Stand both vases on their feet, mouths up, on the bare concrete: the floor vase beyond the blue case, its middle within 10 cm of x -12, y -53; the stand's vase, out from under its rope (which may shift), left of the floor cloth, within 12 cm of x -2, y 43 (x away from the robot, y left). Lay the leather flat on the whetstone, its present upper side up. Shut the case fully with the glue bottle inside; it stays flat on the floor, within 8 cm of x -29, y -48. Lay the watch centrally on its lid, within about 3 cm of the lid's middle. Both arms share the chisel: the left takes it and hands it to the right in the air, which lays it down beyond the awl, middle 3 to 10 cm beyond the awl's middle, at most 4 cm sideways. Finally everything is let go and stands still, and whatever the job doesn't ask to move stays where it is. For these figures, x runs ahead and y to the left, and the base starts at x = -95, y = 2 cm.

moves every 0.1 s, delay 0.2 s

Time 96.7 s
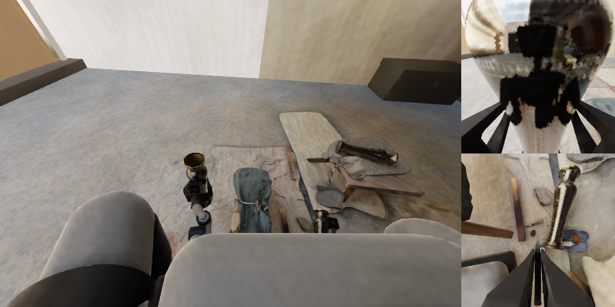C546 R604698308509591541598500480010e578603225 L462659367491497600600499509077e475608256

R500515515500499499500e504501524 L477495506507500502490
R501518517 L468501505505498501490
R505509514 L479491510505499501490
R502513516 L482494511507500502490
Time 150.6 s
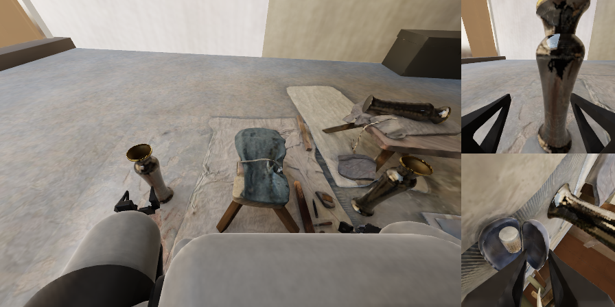C545 R649672310567557548517425564031e606588227 L411640338477482596597500523090e463610229

R498501498488503501500
R496500494489503500500
R493500488491502501500
R493500485493502501500
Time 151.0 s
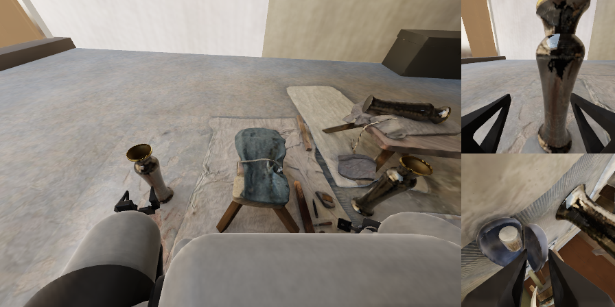C545 R649673310567566534522439576032e611584234 L411640338477482596597500523090e463610229

R494501483493501501500
R493505480491501503500
R492508481490501504500
R494508484491501504500
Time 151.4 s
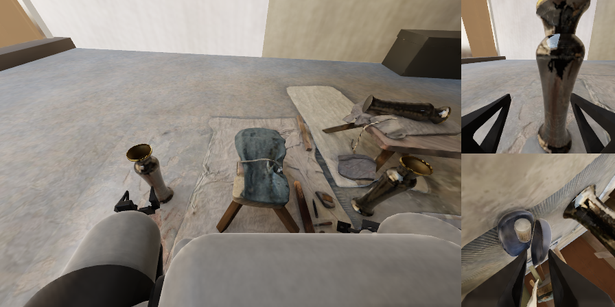C545 R646672306567570527523447582032e614580235 L411640338477482596597500523090e463610229

R495508488491501504500
R496507492492501504500
R498506495494501503500
R500504500496500502500
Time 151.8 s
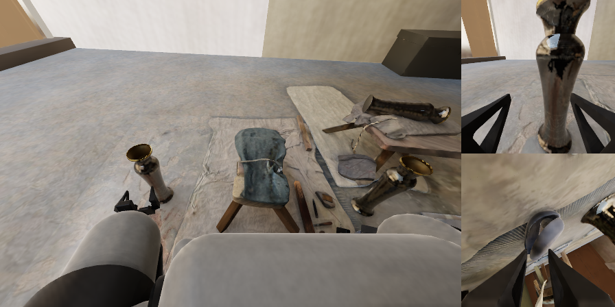C545 R643676299563576517526459587032e616577237 L411640338477482596597500523090e463610229

R501504499497500501500
R500505498497500501500
R500506499496500502500
R500505500496500502500
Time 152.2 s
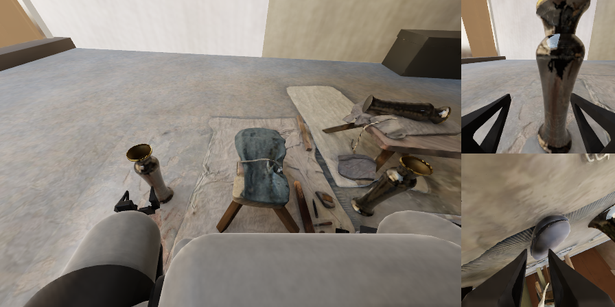C545 R643677298560579512528465589032e616576238 L411640338477482596597500523090e463610229

R500504500497500501500
R499505498
R499496499502500500500
R499487500505500498500
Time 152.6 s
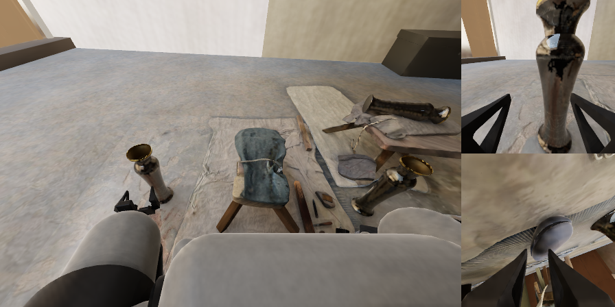C545 R643678299560580509528468591032e617575239 L411640338477482596597500523090e463610229

R502482505510500495500
R506484507513501493500
R505490505512501494500
R502495501509501495500
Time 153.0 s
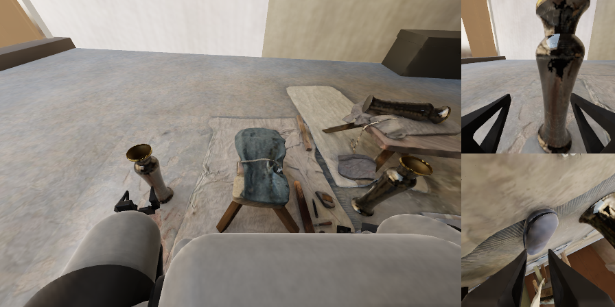C545 R645671302564574521525455586032e617575237 L411640338477482596597500523090e463610229

R499498499505501498500
hold
R501499502
hold
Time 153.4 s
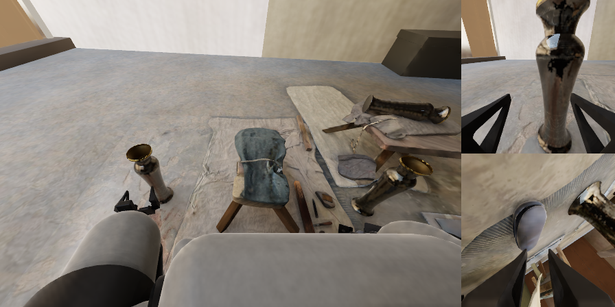C545 R645670302567570526523448582032e616576234 L411640338477482596597500523090e463610229

hold
R495499500501504503500
R490498500501508507500
R485496502501512510500
R482498499499515512500
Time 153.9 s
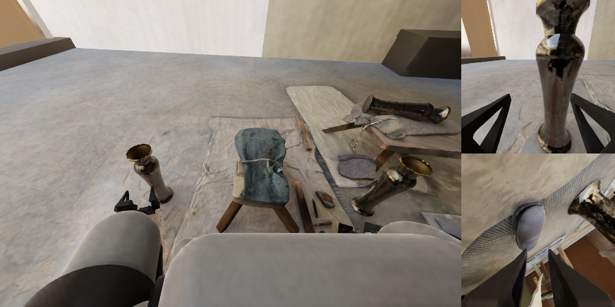C545 R644669303565572524527448581032e616576234 L411640338477482596597500523090e463610229

R480498499499516514500
R481495503501516513500
R482494502501515513500
R478498498500515514500
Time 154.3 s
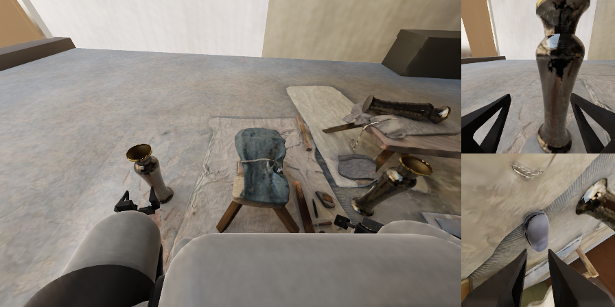C545 R637668302556582512551455573032e615577234 L411640338477482596597500523090e463610229

R477498494500515513500
R474501490500516514500
R474499488501516514500
R471501483500516514500
